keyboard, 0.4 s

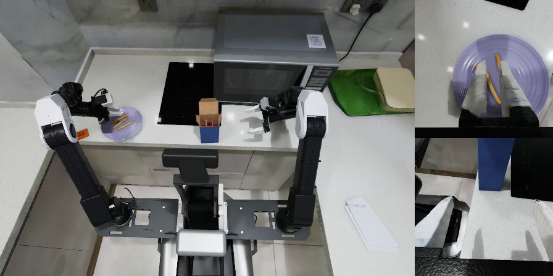R 156 761 511, -94 35 -2, -3 0 100, 97. L -407 767 568, 57 71 41, 33 26 -91, 17. Camera 888, -2 87 49, 100 2 0

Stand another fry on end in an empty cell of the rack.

L> a39 f20 w6 k5 q8 l7
